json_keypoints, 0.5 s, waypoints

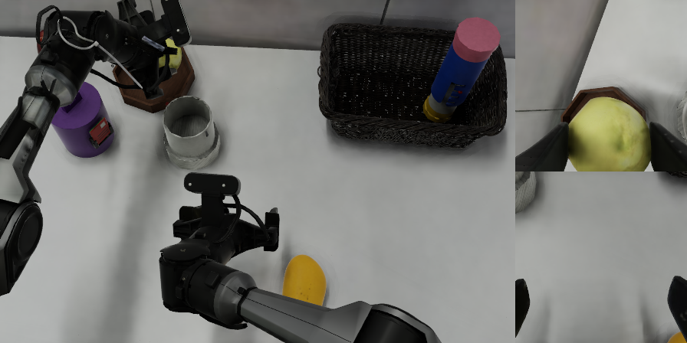R 334 34 89, 64 -22 -73, -8 -97 22, 99. L 556 168 162, 48 -27 -84, -85 -37 -37, 53. Camera 16 -16 951, 41 3 -91, 7 -100 0
{"right": {"points": [257.0, 59.7, 177.0, 338.7, 91.3, 75.8, 329.6, -24.1, 101.9]}, "left": {"points": [498.5, 199.9, 262.8, 524.8, 154.2, 149.0, 586.9, 180.9, 176.0]}}

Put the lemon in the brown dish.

{"right": {"points": [244.4, 12.0, 199.3, 303.1, 42.2, 82.6, 286.8, -74.2, 105.7]}, "left": {"points": [527.5, 216.2, 203.2, 577.9, 191.2, 93.4, 623.3, 203.4, 126.5]}}
